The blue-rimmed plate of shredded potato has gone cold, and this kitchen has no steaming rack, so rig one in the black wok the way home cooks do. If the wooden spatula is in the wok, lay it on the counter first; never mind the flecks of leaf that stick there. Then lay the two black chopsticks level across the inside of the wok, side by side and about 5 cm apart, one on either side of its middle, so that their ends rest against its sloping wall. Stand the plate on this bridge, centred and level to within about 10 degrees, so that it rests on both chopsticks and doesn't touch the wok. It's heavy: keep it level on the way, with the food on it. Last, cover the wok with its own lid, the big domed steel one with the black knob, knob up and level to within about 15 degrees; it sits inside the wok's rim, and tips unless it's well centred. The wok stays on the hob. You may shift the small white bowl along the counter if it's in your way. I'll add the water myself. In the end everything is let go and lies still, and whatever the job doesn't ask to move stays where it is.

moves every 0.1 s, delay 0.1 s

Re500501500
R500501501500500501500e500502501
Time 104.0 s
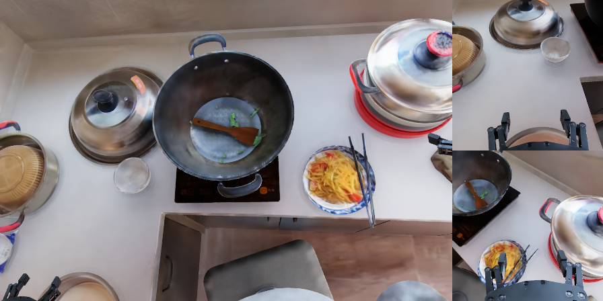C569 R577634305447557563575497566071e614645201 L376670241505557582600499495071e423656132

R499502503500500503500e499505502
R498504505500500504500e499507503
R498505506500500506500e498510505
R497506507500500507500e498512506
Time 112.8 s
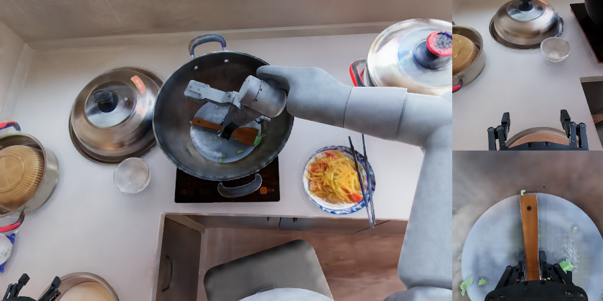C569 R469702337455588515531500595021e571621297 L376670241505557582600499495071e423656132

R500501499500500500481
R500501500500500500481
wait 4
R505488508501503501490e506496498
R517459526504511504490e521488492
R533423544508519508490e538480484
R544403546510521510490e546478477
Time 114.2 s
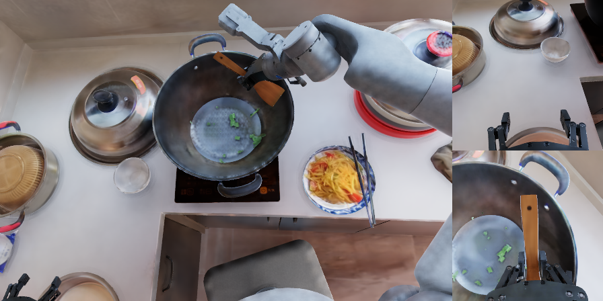C569 R489662355453578541560495580021e589613287 L376670241505557582600499495071e423656132

R500498500
R501498500
R501498501
R501498501
R501498501
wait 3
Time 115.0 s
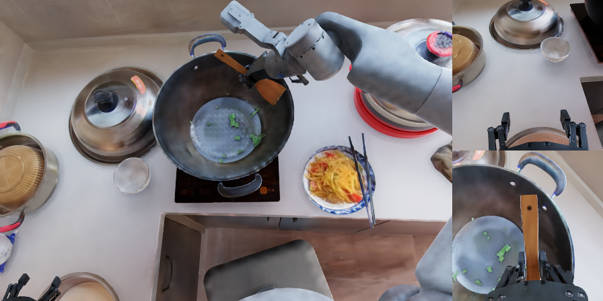C569 R489662356453578541561495579021e590613287 L376670241505557582600499495071e423656132

R501499503501502501490e501501499
R506499509501506502490e502502499
R512500517501511503490e504503498
R520501524501516504490e505504497
R530503528501521504490e507505496
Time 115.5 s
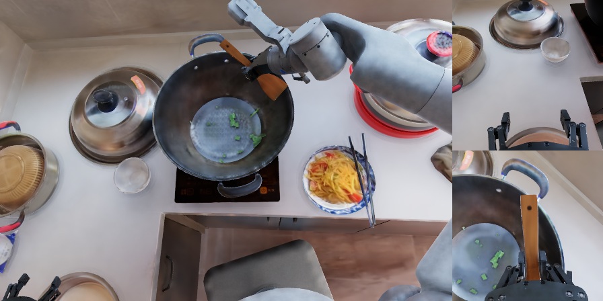C569 R494660362456575550572496569021e591614286 L376670241505557582600499495071e423656132

R539507528500524504490e508506495
R545511524498525503490e508506495
R550515519497526501490e507506495
R549516513496525500490e506505496
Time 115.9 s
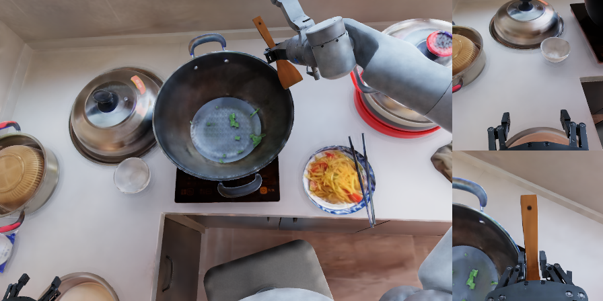C569 R512663373474574562592500538021e594615284 L376670241505557582600499495071e423656132

R544517505494521499490e505505496
R536515501495516499490e504504497
R522510500497510500490e503502498
R509506499498504500490e501501499
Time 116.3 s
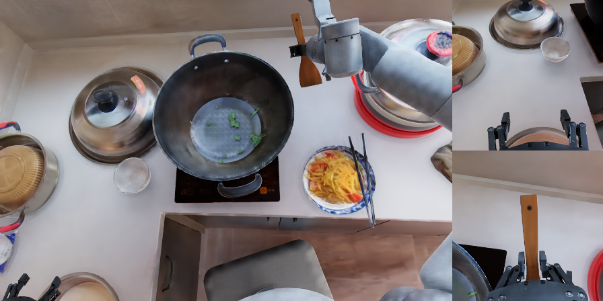C569 R526668374489578562599502515021e596617283 L376670241505557582600499495071e423656132

R502503499
R501502500
R500502500
R500502499
hold
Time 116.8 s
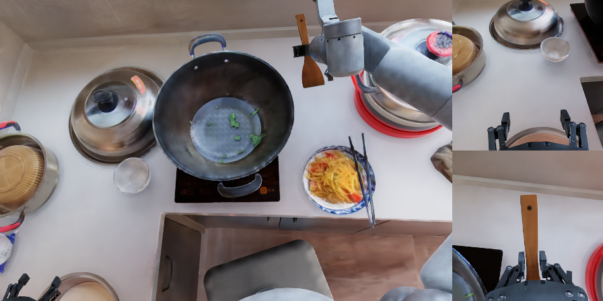C569 R527668374490578562599502514021e596617283 L376670241505557582600499495071e423656132

hold
hold
R500530495497500499490e498506502
R502594480489501498490e495518506
R508644458483501496490e493528507
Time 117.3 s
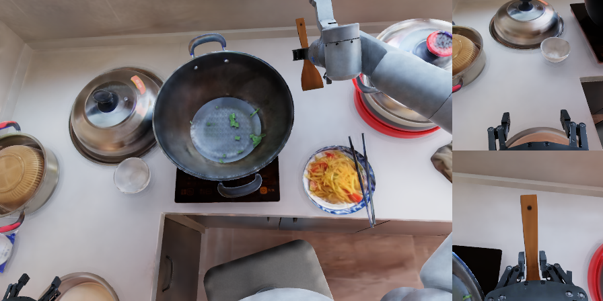C569 R527683372490581558599503513021e595620283 L376670241505557582600499495071e423656132

R509597467488500496490e496520504
R508559474492499497490e498513502
R502525490e498506501
R503515492
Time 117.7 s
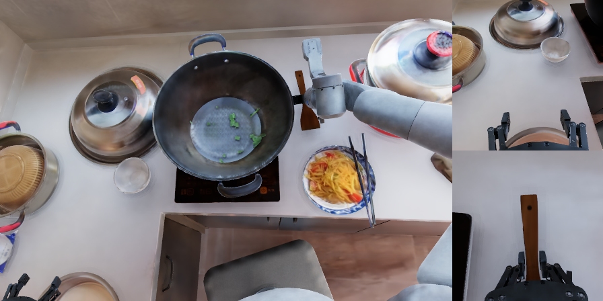C569 R530714361494589546599500513021e594626285 L376670241505557582600499495071e423656132

hold
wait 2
R500501501
R500502501
R500504500
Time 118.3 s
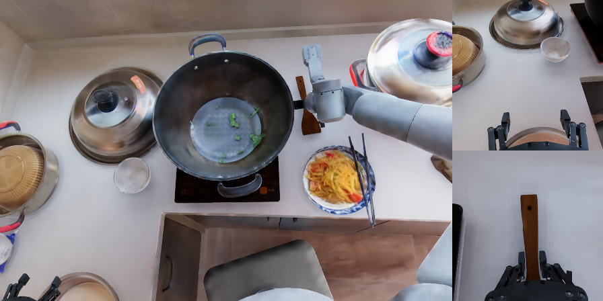C569 R530714361494588546599500513021e594626285 L376670241505557582600499495071e423656132

R500505500
R500505499
R500504499
R500504499
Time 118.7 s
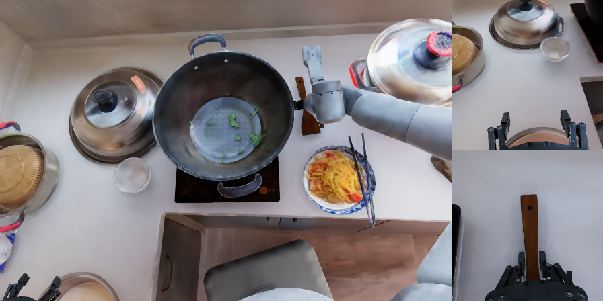C569 R530716361494588546599500513021e594627285 L376670241505557582600499495071e423656132

R501504500e501508499
R501504500e501508499
R502505499
R503504500
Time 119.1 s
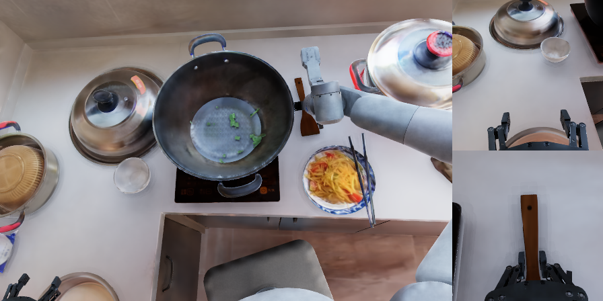C569 R529717361493588546599500514021e594629285 L376670241505557582600499495071e423656132

R502503500
R501502500
hold
R501501500500500500516
R500501500500500500516
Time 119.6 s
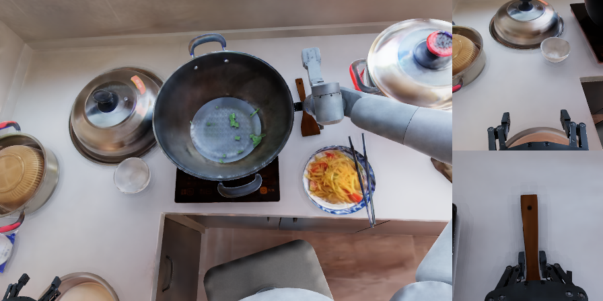C569 R530718361493588546599500514022e594629285 L376670241505557582600499495071e423656132

R501501499500501500513
hold
hold
hold
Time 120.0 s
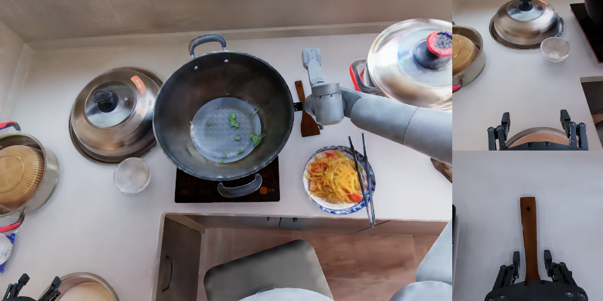C569 R530718360494588546599500513035e596629283 L376670241505557582600499495071e423656132

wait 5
R501497496e504500497
R503488483499501501500e513499489
R504477469499501503500e523498480
R507468461e529496472
R509464459e529496470
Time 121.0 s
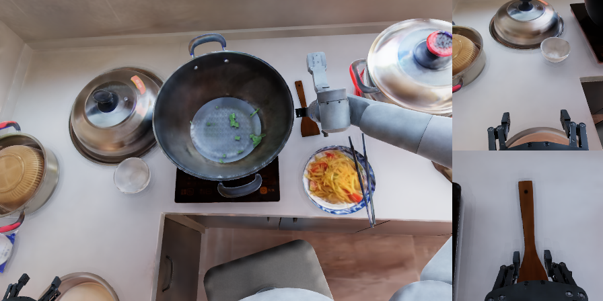C569 R532710349493589545599502511035e601628278 L376670241505557582600499495071e423656132

R508467464501501500500e523496473
R506478476e515497482
R502491490e507499491
R500498499
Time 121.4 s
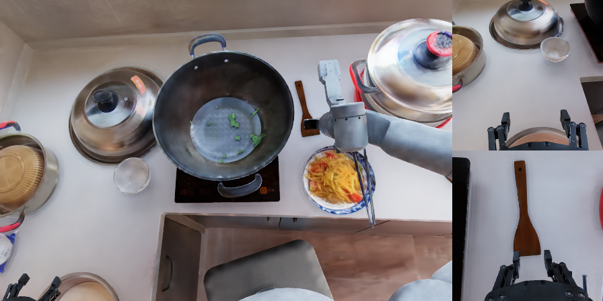C569 R535701339493588546599502510035e608627270 L376670241505557582600499495071e423656132

hold
hold
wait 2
R508501499502500500500e505499493
R531504494504503499500e516495476
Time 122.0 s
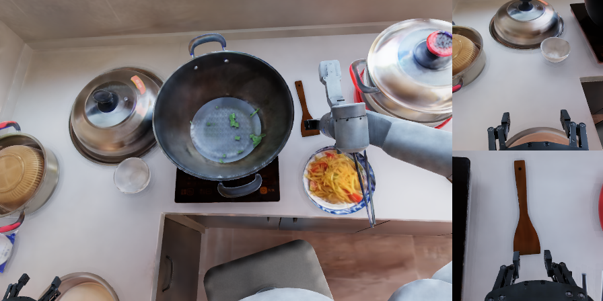C569 R536701339493588548599502511035e611627266 L376670241505557582600499495071e423656132

R556509484505507498500e526491455
R565510474505508498500e528489440
R560509466505508499500e524488435
R547507466504507500500e516490441
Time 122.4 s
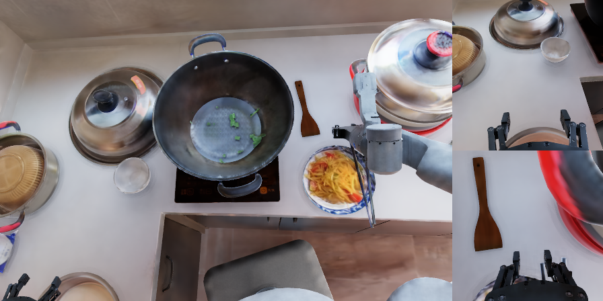C569 R559704331500583555600499501035e618624250 L376670241505557582600499495071e423656132

R526503476502504501500e508495460
R509499490e503498482
R501498498
hold
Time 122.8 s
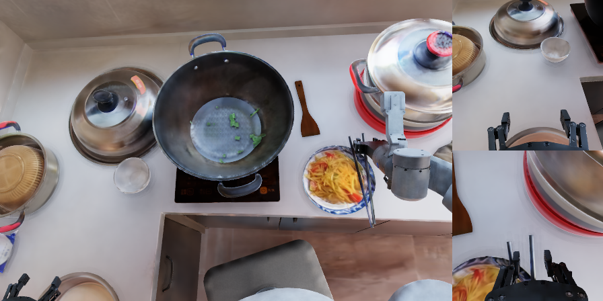C569 R566705325502582557600499498035e622622238 L376670241505557582600499495071e423656132

hold
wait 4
R500504500500500500487
R500507500500500500487
R500509500499500500491
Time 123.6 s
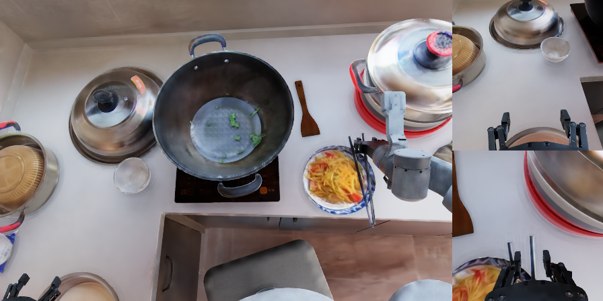C569 R566705325502582557600500498024e622622238 L376670241505557582600499495071e423656132

R500508500
R500507500
R500507499
R500507499
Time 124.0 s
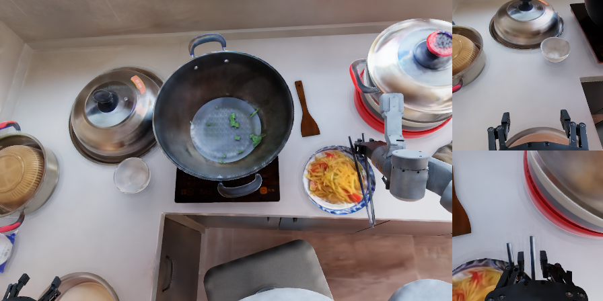C569 R566708325501582557600500498023e621622239 L376670241505557582600499495071e423656132

R500505499
R500504499
R500505500
R500506500
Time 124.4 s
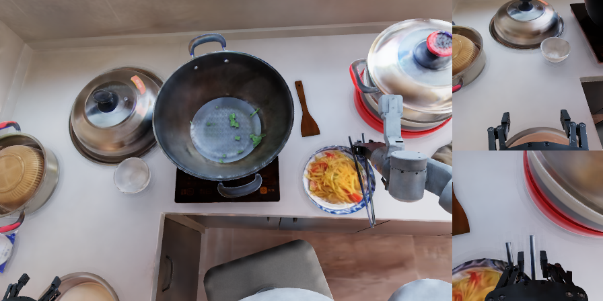C569 R566709325501582557600500498023e621622240 L376670241505557582600499495071e423656132

R500505499
R500505499
R500505499
R500505499
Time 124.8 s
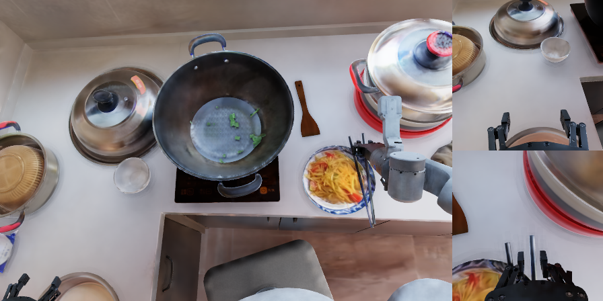C569 R566710325501582557600500498023e621622241 L376670241505557582600499495071e423656132

R500505500
R500505500
R500505499499500500500
R500505499
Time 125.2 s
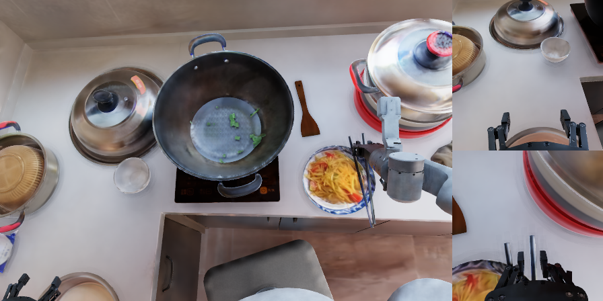C569 R566712325501582557600500498023e621622241 L376670241505557582600499495071e423656132

R500505500
R500504499
R500502499
hold
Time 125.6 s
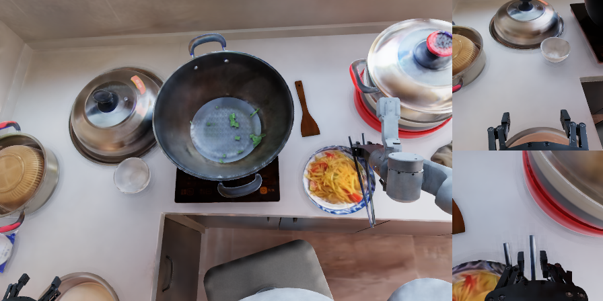C569 R566712325501583556600500497023e621622242 L376670241505557582600499495071e423656132

R500502499499500500478
R500502500499500500478
R500501500500500500488
R500500500500500500495
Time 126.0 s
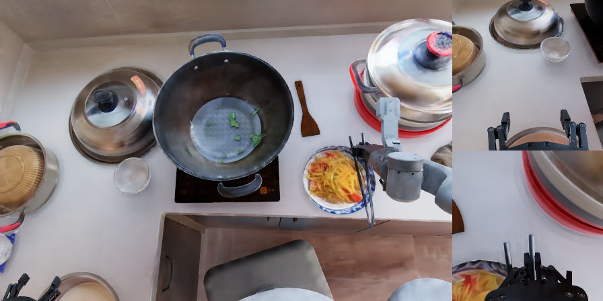C569 R566713325501583556600500497006e621622241 L376670241505557582600499495071e423656132

R500500499500500500495
R500500499500500500495
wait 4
R501496501499500501495e501500497
R500486501498498502495e502499488
R500472502498495504495e503498477
R499462500498493507495e504499468
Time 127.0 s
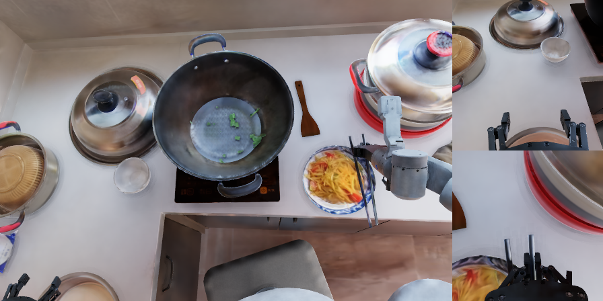C569 R566708324496585552600503502006e622622237 L376670241505557582600499495071e423656132

R499459496498493507495e502501466
R499463494498494506495e501503471
R499474496500496505495e500503481
R500487500e500501491
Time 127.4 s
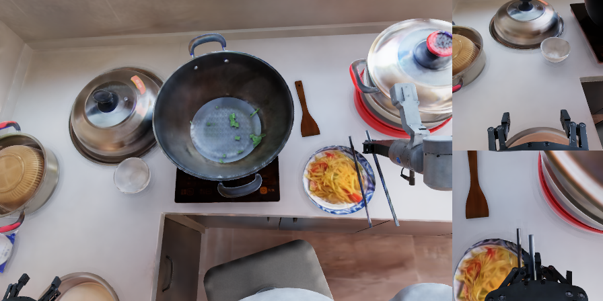C569 R565695321484586548599512511006e622622227 L376670241505557582600499495071e423656132

R500496501
hold
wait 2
R496498504500499500495e500501505
R484493511501495501495e500503515
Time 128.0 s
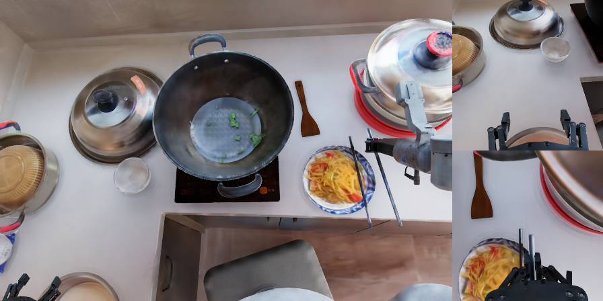C569 R565695321484586548599513511006e622623227 L376670241505557582600499495071e423656132

R468485521504491503495e500505527
R453477529506486504495e498505538
R441470532506482504495e494503549
R430461533507480504495e489499557
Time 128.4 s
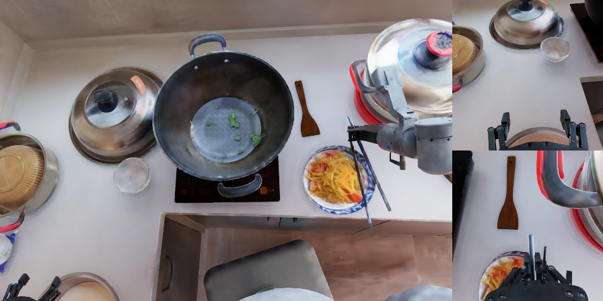C569 R547687331470582549594516530006e620623241 L376670241505557582600499495071e423656132

R422452531509478503495e482494561
R417447523510477502495e476488561
R415443515510477501495e470480558
R417440507511477499495e465472553
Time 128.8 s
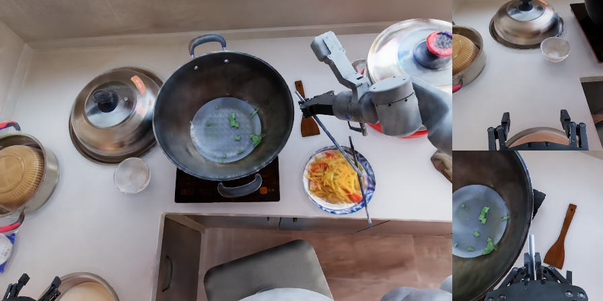C569 R514667340452575546579514560006e612619263 L376670241505557582600499495071e423656132

R422442499511478498495e462469545
R430448492510480496495e461467536
R440455488508483496495e463468528
R451463486507486497495e468472519
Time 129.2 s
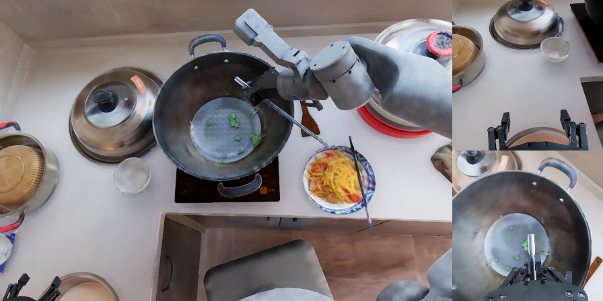C569 R485646337443572540558502581006e598608279 L376670241505557582600499495071e423656132

R464473488506490497495e475478512
R479484492504495498495e484486507
R492493497e493494502
R498497500
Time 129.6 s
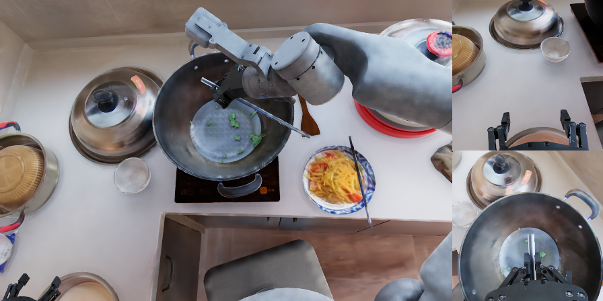C569 R475639333441571538550496586006e590601283 L376670241505557582600499495071e423656132

hold
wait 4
R497504505499500499495e495500503
R488518517498499499495e485504512
R478539529496498498495e473511521
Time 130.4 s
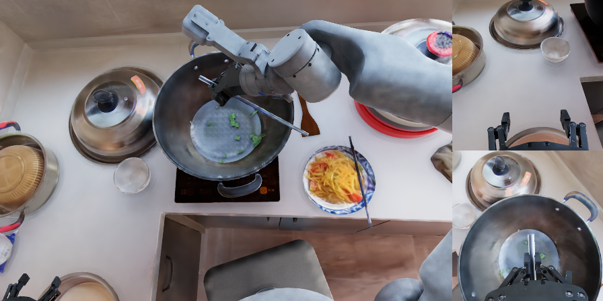C569 R473640336441571538550495587006e586602286 L376670241505557582600499495071e423656132

R472562535494497496495e461520527
R469579534494495494495e454528529
R471589526493494493495e453535525
R475589514493494493495e456537519
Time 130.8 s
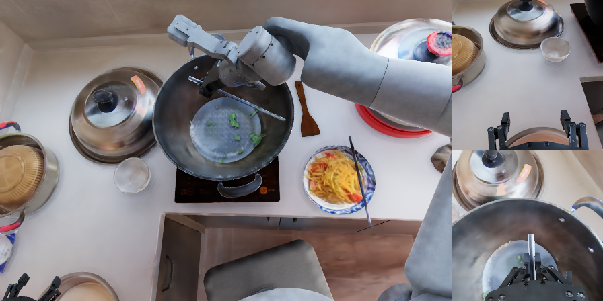C569 R460668350444577529543497590006e571610295 L376670241505557582600499495071e423656132

R482576505494495494495e465533512
R490550500496496496495e478522506
R496521499e491510502
R499506499
